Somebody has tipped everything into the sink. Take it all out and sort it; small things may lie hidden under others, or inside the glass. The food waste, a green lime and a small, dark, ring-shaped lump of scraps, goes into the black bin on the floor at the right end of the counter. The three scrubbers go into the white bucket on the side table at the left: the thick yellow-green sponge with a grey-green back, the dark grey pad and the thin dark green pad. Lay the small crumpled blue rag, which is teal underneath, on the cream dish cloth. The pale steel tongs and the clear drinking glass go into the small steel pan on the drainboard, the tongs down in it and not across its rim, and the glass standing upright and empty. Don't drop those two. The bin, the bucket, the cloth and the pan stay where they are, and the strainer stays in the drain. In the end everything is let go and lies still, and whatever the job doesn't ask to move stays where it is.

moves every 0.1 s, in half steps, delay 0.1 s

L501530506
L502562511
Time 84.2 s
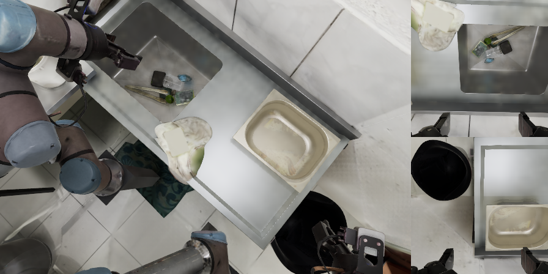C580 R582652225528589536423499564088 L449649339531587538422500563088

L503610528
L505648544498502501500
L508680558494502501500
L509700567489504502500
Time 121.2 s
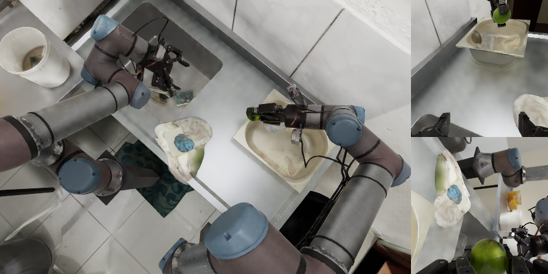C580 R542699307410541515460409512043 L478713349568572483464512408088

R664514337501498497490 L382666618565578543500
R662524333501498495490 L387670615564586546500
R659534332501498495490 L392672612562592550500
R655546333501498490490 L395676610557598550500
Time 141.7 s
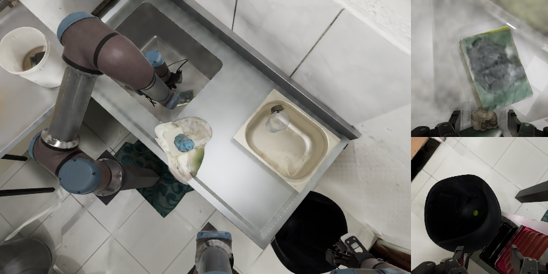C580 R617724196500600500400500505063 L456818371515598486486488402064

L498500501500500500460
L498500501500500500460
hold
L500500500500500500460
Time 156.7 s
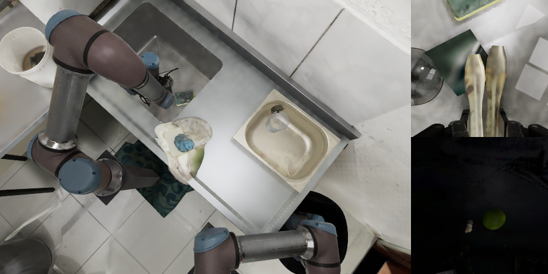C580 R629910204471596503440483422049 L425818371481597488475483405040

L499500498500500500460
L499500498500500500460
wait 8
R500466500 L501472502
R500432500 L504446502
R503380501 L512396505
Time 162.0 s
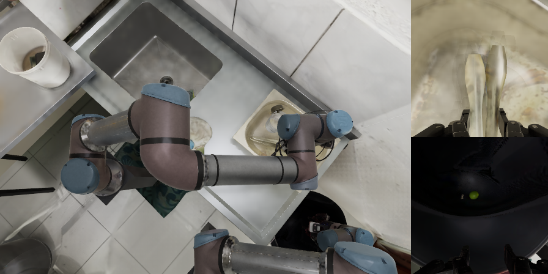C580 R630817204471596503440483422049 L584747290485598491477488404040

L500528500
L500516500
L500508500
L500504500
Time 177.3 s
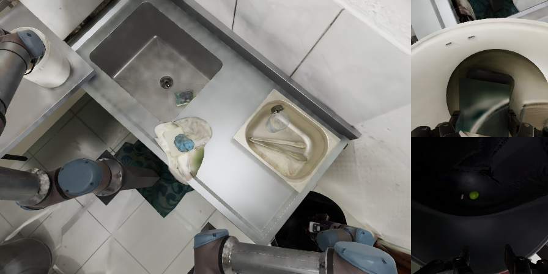C580 R630817204471596503440483422049 L335723372509598520412517455063

L500498500500500500514
hold
hold
L501460502
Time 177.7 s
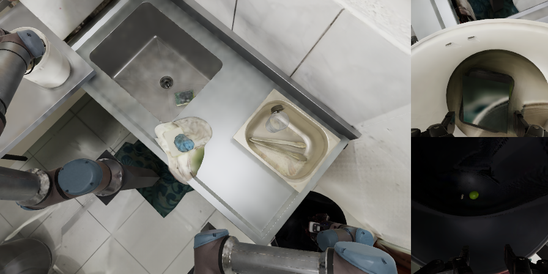C580 R630817204471596503440483422049 L335723372509598520412517455077

L501424502
L501374502
L500334500
L508330498
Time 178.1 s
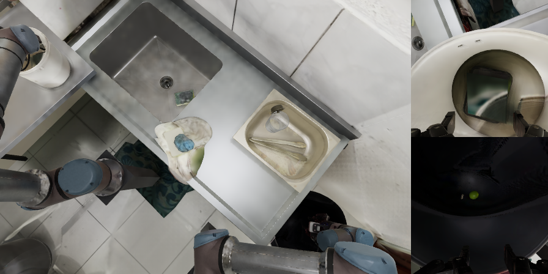C580 R630817204471596503440483422049 L335710372509598520412517455077

L516338495
L546372487
L571404479
L618434468503502501500
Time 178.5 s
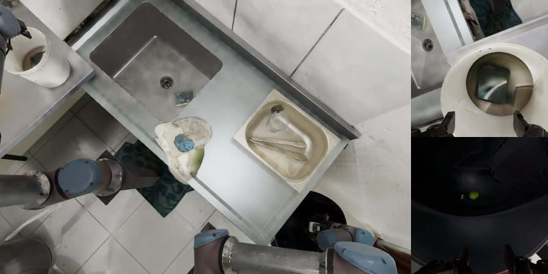C580 R630817204471596503440483422049 L339694371509598520412517455077

L656454457
L687472448503504501500
L707482441502504503500
L717492440502506503500
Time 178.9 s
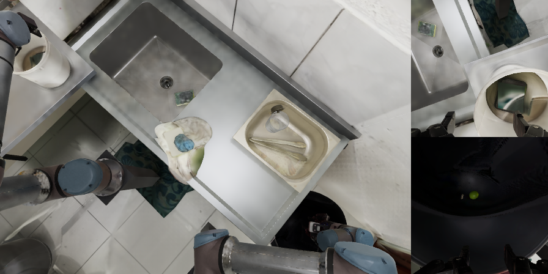C580 R630817204471596503440483422049 L358688367509597521412518457077

L721498438502506503500
L723502437504508502500
L725506437504508502500
L725508437506510506500
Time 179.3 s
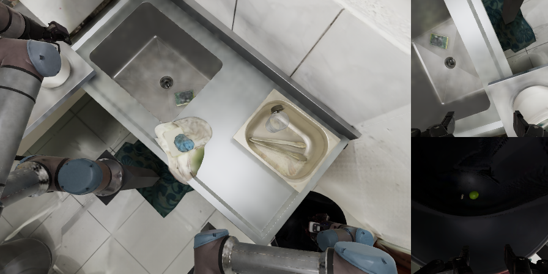C580 R630817204471596503440483422049 L385687360508597522410517459077

L725510437507510508500
L725512437509510511500
L725514437510510513500
L725516437512508516500
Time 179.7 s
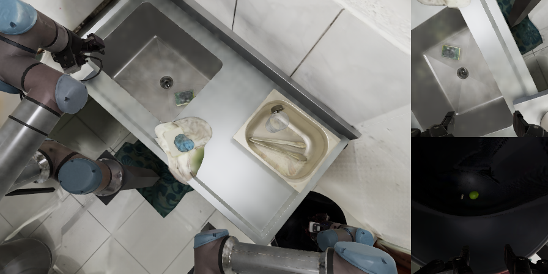C580 R630817204471596503440483422049 L413688352506597524408515464077

L725518437514508520500
L725518437516508523500
L725520437517508525500
L726520439518508527500
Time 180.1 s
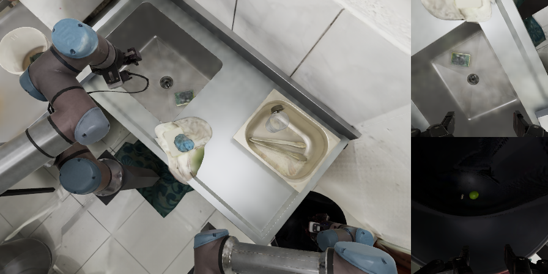C580 R630817204471596503440483422049 L440691345498596529406508467077

L728520438519506528500
L728522438520506530500
L728524438519506533500
L728526438519506533500
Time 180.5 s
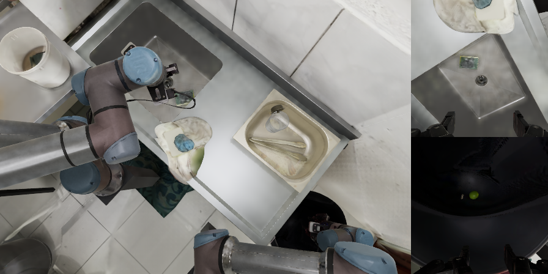C580 R630817204471596503440483422049 L470693337486592537405498470077

L729526440518504534500
L729528440518504534500
L727530441518504534500
L727534441517502532500
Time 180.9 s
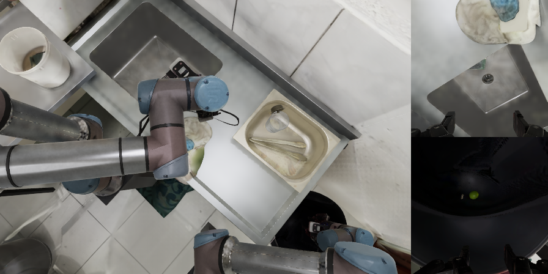C580 R630817204471596503440483422049 L494695331476587543405488471077

L727536441515502533500
L727538441514502531500
L727540441513502530500
L726542442512502528500
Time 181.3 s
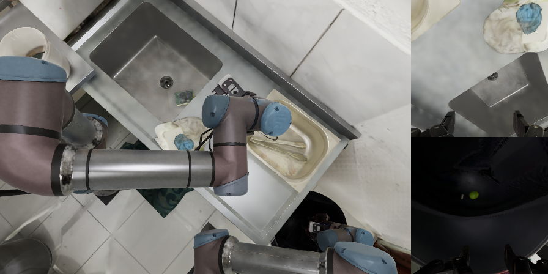C580 R630817204471596503440483422049 L522699325465580548407477471077

L727544444510500524500
L725546445509500523500
L726548446508500521500
L718552449507500517500
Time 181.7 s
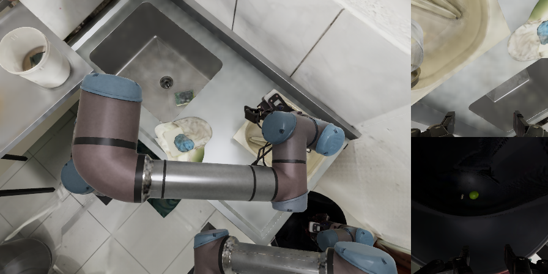C580 R630817204471596503440483422049 L549703318457574551410468470077

L711556453505500513500
L676560464503500510500
L644562476503500505500
L584564497
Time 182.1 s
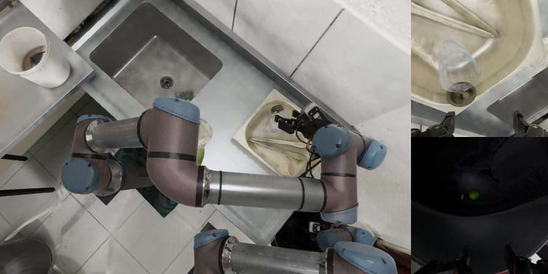C580 R630817204471596503440483422049 L574709313453571553412464470077

L536564514
L510550517
L500536516
L497524511
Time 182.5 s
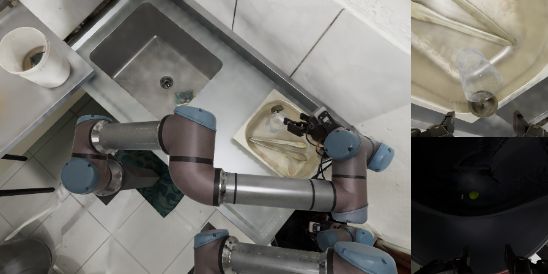C580 R630817204471596503440483422049 L579716314453570553412464469077

L499510505
L499504503
hold
hold
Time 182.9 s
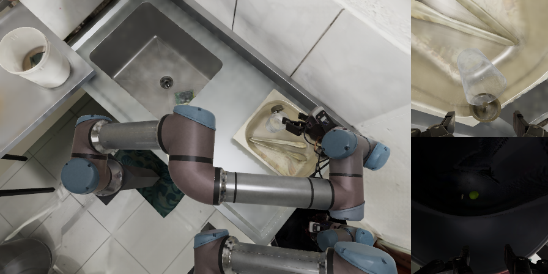C580 R630817204471596503440483422049 L578717315453570553412464469077

hold
hold
hold
L485514514505500493500
L467528526510502485500
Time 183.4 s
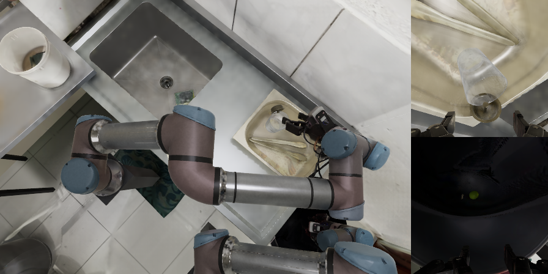C580 R630817204471596503440483422049 L578717315453570553412464469077

L456542540510502482500
L449552548512502481500
L453552546508500486500
L460548542507500491500
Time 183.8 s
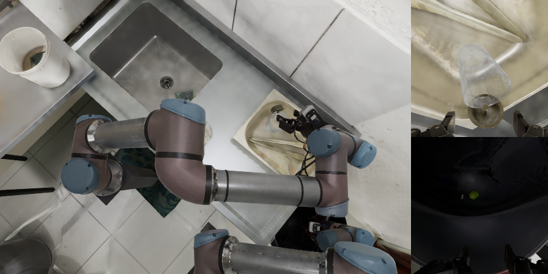C580 R630817204471596503440483422049 L574722319459571557409472469077

L471540533
L478532527
L485522518
L492514510
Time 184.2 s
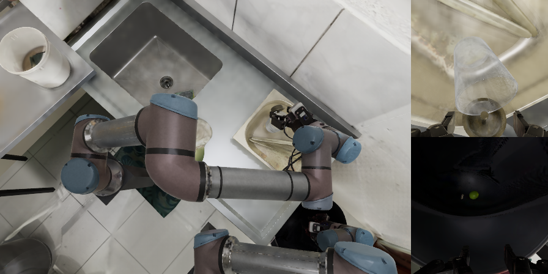C580 R630817204471596503440483422049 L570727323460571558409474468077

L494508506
L498504504
hold
hold
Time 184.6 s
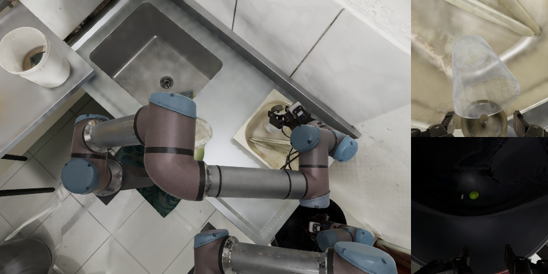C580 R630817204471596503440483422049 L569728324460571558409474468077

hold
hold
L500500500500500500460
L500500500500500500460
L500500500500500500460
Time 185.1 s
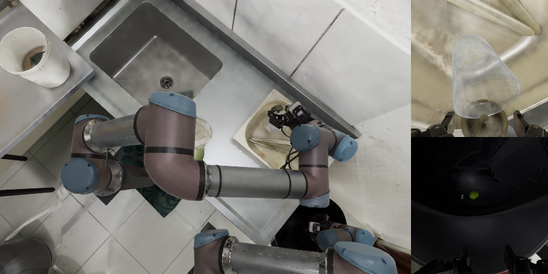C580 R630817204471596503440483422049 L569728324460571558409474468077

hold
L500500500500500500460
L499500498500500500460
L499500498500500500460
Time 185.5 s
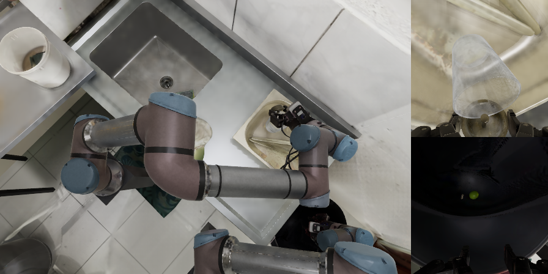C580 R630817204471596503440483422049 L569728324460571558409474468063

L499492498500500500460
L502484499
L502478499
L502472499
L502476499
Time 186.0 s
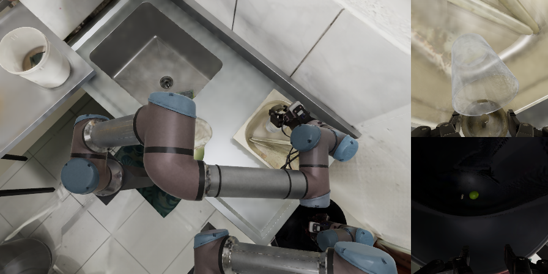C580 R630817204471596503440483422049 L569726324460571558409474468063

L502482499
L500490500
L500494500
hold
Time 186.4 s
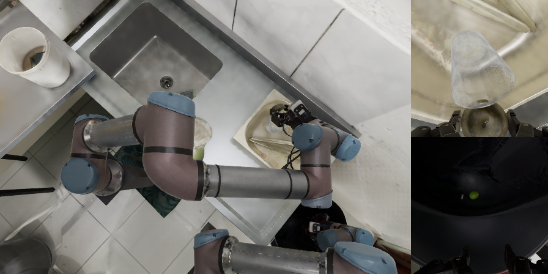C580 R630817204471596503440483422049 L569725324460571558409474468063

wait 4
L499476503
L498452508
L484428516
L471412526
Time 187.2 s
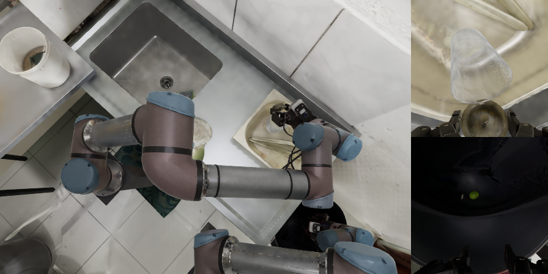C580 R630817204471596503440483422049 L569721325460571558409474468063

L427418545499500498490
L389428560
L350462576497500495490
L324492587496500493490
